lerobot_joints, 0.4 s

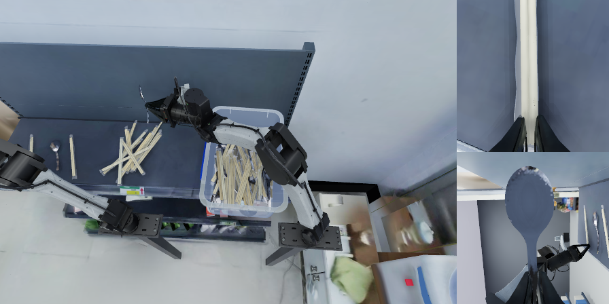R joints 54 126 95 30 -24 90, 330 250 254, 22 97 -3, -2 -3 -100, 7. L joints 76 128 91 -37 19 48, 170 759 7, 38 16 -91, 42 -91 1, 10. Camera -176 -38 884, 49 3 -87, 7 -100 1
{"right_j1.pos": 53.6, "right_j2.pos": 126.5, "right_j3.pos": 95.2, "right_j4.pos": 29.6, "right_j5.pos": -23.6, "right_j6.pos": 90.1, "right_grip.pos": 7, "left_j1.pos": 75.7, "left_j2.pos": 128.1, "left_j3.pos": 90.8, "left_j4.pos": -37.1, "left_j5.pos": 19.0, "left_j6.pos": 48.0, "left_grip.pos": 10}

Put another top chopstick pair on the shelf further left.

{"right_j1.pos": 53.6, "right_j2.pos": 126.5, "right_j3.pos": 95.2, "right_j4.pos": 29.6, "right_j5.pos": -23.7, "right_j6.pos": 90.1, "right_grip.pos": 0, "left_j1.pos": 75.6, "left_j2.pos": 128.3, "left_j3.pos": 91.1, "left_j4.pos": -37.1, "left_j5.pos": 19.6, "left_j6.pos": 48.1, "left_grip.pos": 0}
